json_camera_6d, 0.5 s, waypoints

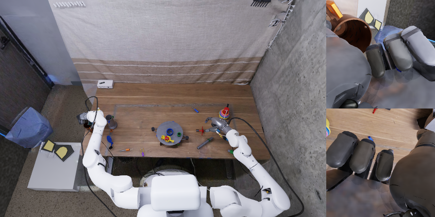R 309 131 1326, -43 42 80, -27 79 -55, 57, tips -56 -131 234, -55 -198 235, -22 -142 136, 2 -144 130, 17 -149 127. L -590 138 1463, -19 85 49, -91 -34 23, 69, tips -81 131 216, -82 214 216, -40 150 120, -16 154 117, 1 158 112. Camera 1402, -2 -54 -84
{"right": {"position": [0.309, 0.131, 1.326], "rotation": [0.859, 0.459, 0.226, -0.273, 0.786, -0.555], "gripper": 0.057, "thumb": [-0.056, -0.131, 0.234], "index": [-0.055, -0.198, 0.235], "middle": [-0.022, -0.142, 0.136], "ring": [0.002, -0.144, 0.130], "little": [0.017, -0.149, 0.127]}, "left": {"position": [-0.590, 0.138, 1.463], "rotation": [-0.360, 0.404, -0.841, -0.913, -0.339, 0.228], "gripper": 0.069, "thumb": [-0.081, 0.131, 0.216], "index": [-0.082, 0.214, 0.216], "middle": [-0.040, 0.150, 0.120], "ring": [-0.016, 0.154, 0.117], "little": [0.001, 0.158, 0.112]}}

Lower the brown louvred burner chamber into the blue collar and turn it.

{"right": {"position": [0.310, 0.131, 1.325], "rotation": [0.859, 0.459, 0.227, -0.274, 0.785, -0.555], "gripper": 0.060, "thumb": [-0.056, -0.131, 0.234], "index": [-0.055, -0.197, 0.235], "middle": [-0.022, -0.142, 0.136], "ring": [0.002, -0.144, 0.130], "little": [0.017, -0.149, 0.127]}, "left": {"position": [-0.589, 0.132, 1.450], "rotation": [-0.369, 0.396, -0.841, -0.909, -0.341, 0.238], "gripper": 0.026, "thumb": [-0.081, 0.131, 0.216], "index": [-0.082, 0.214, 0.216], "middle": [-0.040, 0.150, 0.120], "ring": [-0.016, 0.154, 0.117], "little": [0.001, 0.158, 0.112]}}
